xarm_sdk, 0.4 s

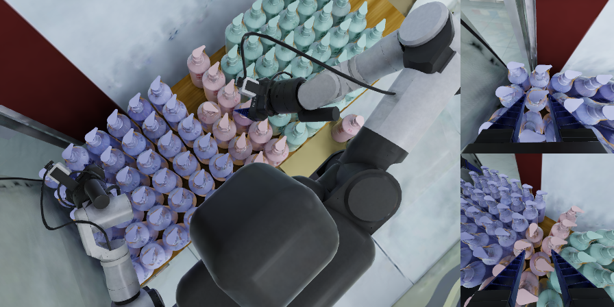R 333 -258 288, 62 40 -68, 55 -83 1, 55. L 511 234 250, 73 10 -67, 14 -99 1, 49. Camera 119 -17 1230, 12 -12 -99, -69 -72 0
right.set_servo_cartesian([333.5, -257.9, 287.8, 179.6, -47.5, 33.9])
right.set_gripper_position(454)
left.set_servo_cartesian([511.1, 233.8, 250.0, 179.4, -47.6, 8.5])
left.set_gripper_position(406)

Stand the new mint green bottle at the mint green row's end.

right.set_servo_cartesian([305.1, -305.0, 314.3, 179.7, -49.6, 42.1])
right.set_gripper_position(460)
left.set_servo_cartesian([449.5, 235.7, 254.0, 179.4, -50.0, 7.1])
left.set_gripper_position(415)
